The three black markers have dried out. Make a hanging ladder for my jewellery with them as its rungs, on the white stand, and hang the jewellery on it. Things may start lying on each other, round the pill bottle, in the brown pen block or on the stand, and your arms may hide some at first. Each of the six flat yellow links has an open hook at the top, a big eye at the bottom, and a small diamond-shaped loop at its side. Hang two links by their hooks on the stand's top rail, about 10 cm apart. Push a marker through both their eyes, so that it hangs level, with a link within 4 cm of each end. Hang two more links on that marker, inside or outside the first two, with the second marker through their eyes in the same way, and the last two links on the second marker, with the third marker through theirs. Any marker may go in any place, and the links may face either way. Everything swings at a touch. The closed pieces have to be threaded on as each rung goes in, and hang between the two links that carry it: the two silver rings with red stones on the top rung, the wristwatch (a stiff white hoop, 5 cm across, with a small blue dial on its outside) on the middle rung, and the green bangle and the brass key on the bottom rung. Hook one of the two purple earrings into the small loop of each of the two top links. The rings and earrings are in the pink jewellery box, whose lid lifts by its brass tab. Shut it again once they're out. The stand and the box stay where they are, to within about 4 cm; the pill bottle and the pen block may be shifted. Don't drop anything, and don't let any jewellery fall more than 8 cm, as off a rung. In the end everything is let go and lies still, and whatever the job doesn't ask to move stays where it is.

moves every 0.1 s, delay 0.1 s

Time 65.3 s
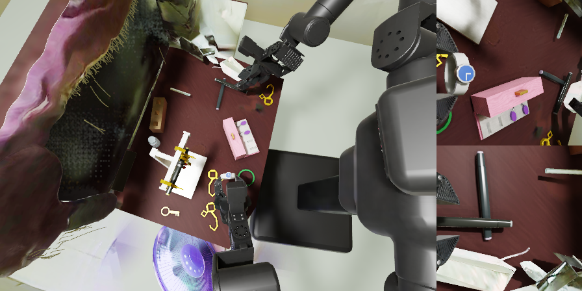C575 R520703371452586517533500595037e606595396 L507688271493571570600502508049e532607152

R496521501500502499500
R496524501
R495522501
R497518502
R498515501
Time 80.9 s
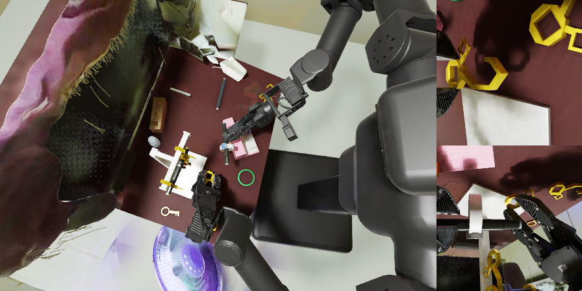C575 R504685304422547458450413496014e603622393 L490705276505578563408479533035e549661179

L482487480504527520490
L482487481504526520490
L482487483504525519490
L483488483505524519490
L483489484505524518490
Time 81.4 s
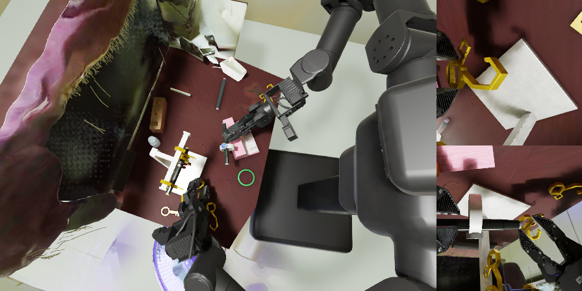C575 R504685304422547458450413496014e603622393 L483698267509575566448448567035e541652172

L483491483505523518490e476487510
L482490486506522518490
L483490486506522518490
L484490487505520517490
L485490489505518515490
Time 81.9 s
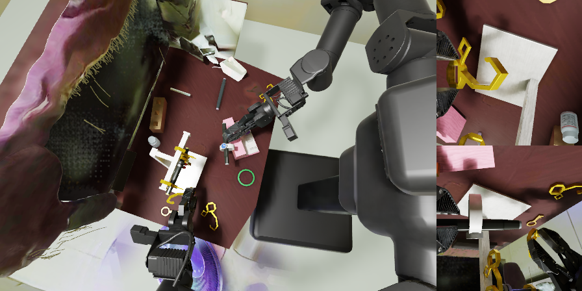C575 R504685304422547458450413496014e603622393 L476695259514573567499432573035e529645177

L487490492505514512490
L489489495505511509490
R496498495499502501490 L490492491503511510490
R492495489497504502490 L493494491503512510490
R485492475494507505490 L493493491504514511490e495480488
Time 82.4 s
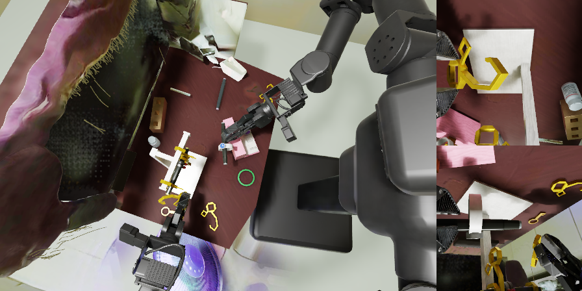C575 R502684304421545460451413498014e602626390 L472692256516570570528429565035e520634179

R478489466493510508490 L492493491504514513490
R475491459493512509490 L490493489505518516490
R474492458494513510490 L491494488506521517490
R475496456495511510490 L490495485507525521490e503479481
R475499457497510510490 L488496481508527524490
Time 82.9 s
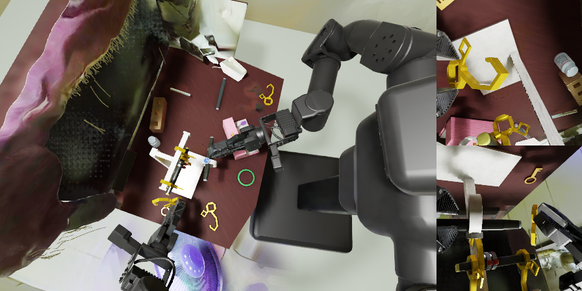C575 R490678288407527474468406514014e596655370 L466688251519567572563436543034e520626173

R474501461500510511490 L486498479509528525490
R475503462501510511490 L486498480511528526490
R475506463503509510490 L485498480511526525490
R475507464504508509490 L485500480511525524490
R476507473504507508490 L486500483511522521490
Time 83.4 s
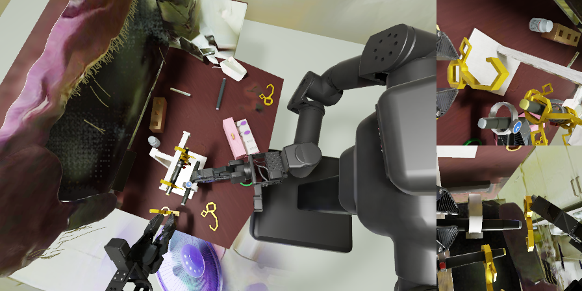C575 R476679269401508491490402517014e586671340 L458685242525563573596472491034e521624169

R477507481504505506490 L486500485510520519490
R478506497502503503490 L489500489507513514490
R480503507 L492501494505507509490
R486501511 L496500496502503504490
R491501509 L498501499
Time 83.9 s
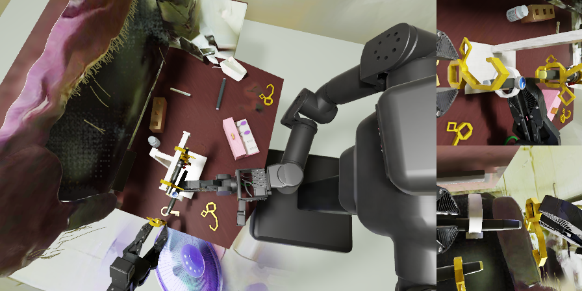C575 R466682264400501497498401514014e580672326 L454685236529561574593501463034e517628179

R496501505
R498501503e494498502
Re495498502
hold
hold
